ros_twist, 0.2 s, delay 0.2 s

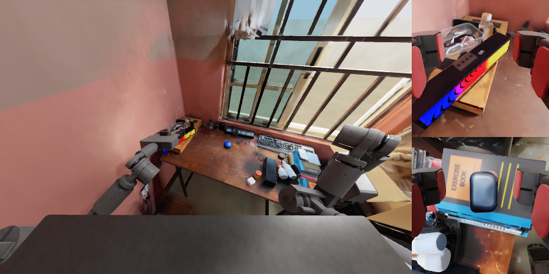R 399 -673 139, 9 -36 -93, -96 21 -17, 106. L 795 238 235, 90 -9 -43, -10 -100 1, 106. Base. Head 0 43. Camera 134 -1 795, 73 0 -68, 0 -100 0

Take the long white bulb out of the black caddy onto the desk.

right_twist: {linear: {x: 0.137, y: -0.071, z: 0.073}, angular: {x: -0.14, y: -0.22, z: 0.44}}
right_gripper: {position: 0.106}
left_twist: {linear: {x: 0.000, y: 0.000, z: 0.000}, angular: {x: 0.00, y: 0.00, z: 0.00}}
left_gripper: {position: 0.106}
cmd_vel: {linear: {x: 0.000, y: 0.000}, angular: {z: 0.00}}
head: {pan: 0.00, tilt: 0.00}
